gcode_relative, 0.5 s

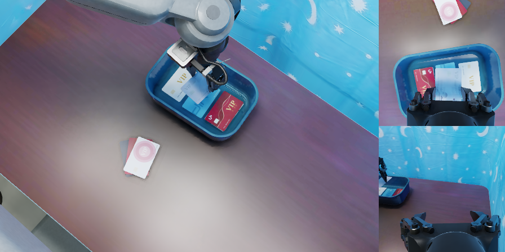R 295 -335 228, 78 22 -59, 27 -96 0, 89. L 512 42 103, 0 0 -100, 7 100 0, 53. Camera 166 -211 1092, 24 20 -95, 64 -77 0

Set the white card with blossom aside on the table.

T2 G91 G1 X-8.2 Y-4.4 Z-1.8 A0.1 B0.2 C0.4 S49.7
